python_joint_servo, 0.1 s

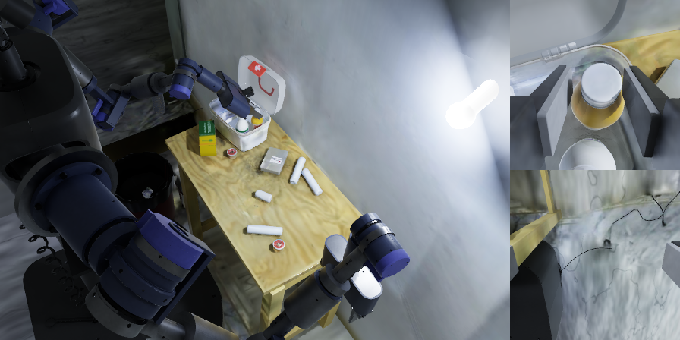R joints 119 -68 -67 -105 13 140 -4, 414 -480 120, -1 0 -100, 0 -100 0, 90. L joints 64 89 -55 -103 10 90 -40, 554 194 125, 66 -13 -74, -18 -98 1, 31. Camera 18 -787 1110, 31 58 -75, 88 -47 0
right.servo_j([2.069, -1.187, -1.174, -1.836, 0.230, 2.444, -0.077])
right.gripper.move(0.090)
left.servo_j([1.115, 1.550, -0.953, -1.804, 0.175, 1.570, -0.704])
left.gripper.move(0.031)

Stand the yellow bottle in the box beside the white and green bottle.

left.servo_j([1.128, 1.547, -0.951, -1.796, 0.180, 1.552, -0.708])
left.gripper.move(0.044)
